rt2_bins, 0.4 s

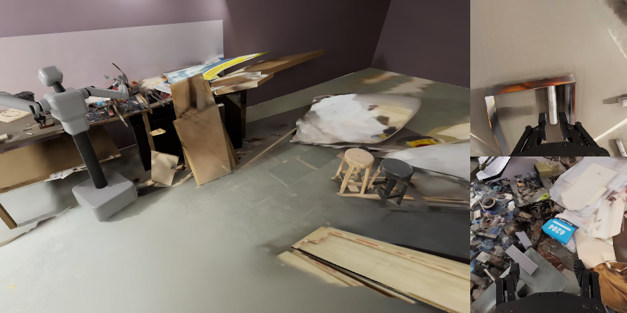R 359 -543 144, 72 40 -57, 48 -88 -1, 72. L 341 159 30, -1 1 -100, 35 94 1, 19. Camera -2399 723 1097, 49 -66 -57, -80 -60 0

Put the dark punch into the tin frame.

0 128 128 128 128 128 128 0 142 96 138 128 129 96 189
